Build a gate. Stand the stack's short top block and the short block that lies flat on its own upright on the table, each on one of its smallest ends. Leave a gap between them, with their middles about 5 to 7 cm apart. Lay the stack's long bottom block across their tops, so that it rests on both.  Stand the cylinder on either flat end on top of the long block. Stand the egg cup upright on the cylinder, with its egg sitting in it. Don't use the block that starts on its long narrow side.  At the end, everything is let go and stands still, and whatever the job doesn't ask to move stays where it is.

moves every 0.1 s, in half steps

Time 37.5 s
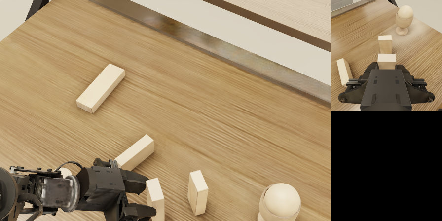C552 R492631318578557525470499595029

R494510500
R496510498
R496512498
R498512498
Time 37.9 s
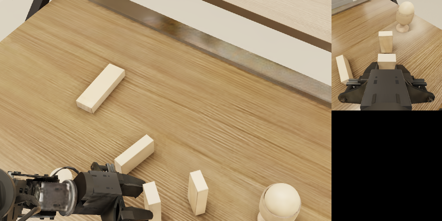C552 R491633318578557525470499595029

R500512500
R500510500
R500510498
R500506498
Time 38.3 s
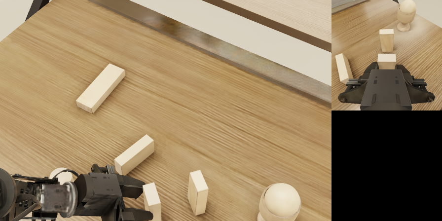C552 R491635318578556526469499595029

R500500500
hold
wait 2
R500502500500500500523
R500502500500500500523
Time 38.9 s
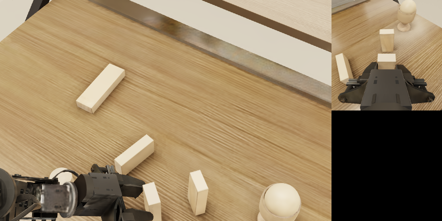C552 R491635318578556526469499595039

R500500500500500500519
hold
hold
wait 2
R500490500
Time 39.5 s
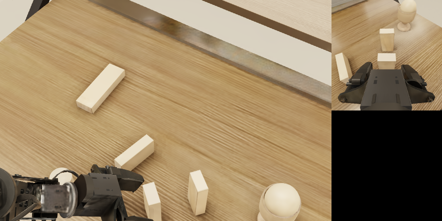C552 R491635318578557526469500595050

R500482500
R500460502
R500438506502498502500
R495424522502494506500
